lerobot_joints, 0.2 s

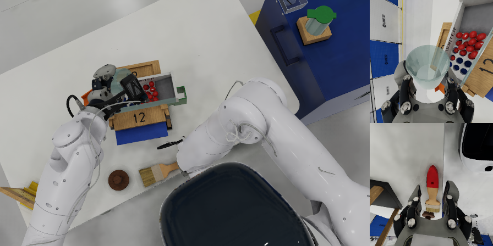R joints 24 -100 -67 -97 -159 -11 -16, 308 -48 16, 9 7 -99, -98 17 -8, 55. L joints 16 -56 -30 -95 70 -34 -35, 559 17 323, 57 -59 -57, -72 -3 -69, 75. Camera 195 26 1299, 17 -11 -98, -52 -85 0
{"right_j1.pos": 24.2, "right_j2.pos": -100.1, "right_j3.pos": -67.0, "right_j4.pos": -97.5, "right_j5.pos": -158.6, "right_j6.pos": -11.1, "right_j7.pos": -16.4, "right_grip.pos": 48, "left_j1.pos": 15.8, "left_j2.pos": -55.6, "left_j3.pos": -29.9, "left_j4.pos": -95.3, "left_j5.pos": 69.6, "left_j6.pos": -34.0, "left_j7.pos": -34.9, "left_grip.pos": 64}

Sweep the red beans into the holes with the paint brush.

{"right_j1.pos": 24.2, "right_j2.pos": -100.1, "right_j3.pos": -67.0, "right_j4.pos": -97.4, "right_j5.pos": -158.6, "right_j6.pos": -11.1, "right_j7.pos": -16.4, "right_grip.pos": 44, "left_j1.pos": 15.8, "left_j2.pos": -55.6, "left_j3.pos": -29.9, "left_j4.pos": -95.3, "left_j5.pos": 69.6, "left_j6.pos": -34.0, "left_j7.pos": -34.9, "left_grip.pos": 30}
